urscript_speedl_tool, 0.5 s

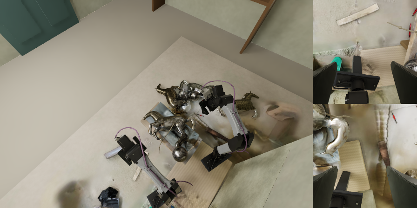R 365 1041 544, -29 89 35, 78 0 63, 80. L -128 1019 219, -20 93 30, 70 -8 71, 87. Camera 1257, 0 87 49, 100 0 0

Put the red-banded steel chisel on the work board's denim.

speedl(in_tool([-0.035, 0.052, 0.107, 0.09, -0.06, -0.12]), a=5) # right
rq_move(42) # right
speedl(in_tool([-0.027, -0.017, 0.074, 0.05, -0.16, -0.34]), a=5) # left
rq_move(0) # left
